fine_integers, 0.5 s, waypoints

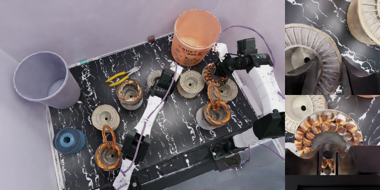R 377 -351 187, 45 32 -83, 55 -84 -2, 16. L 421 -110 87, 41 -53 -74, -79 -62 0, 39. Camera 122 145 1045, 29 -11 -95, -33 -94 0
37704,-35062,18672,-27254,-8036,-8152,1577,42091,-11033,8689,23944,-11668,9292,3897

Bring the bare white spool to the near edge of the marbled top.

37704,-35063,18674,-27267,-8022,-8172,0,41940,-10981,11954,23922,-11638,9279,0
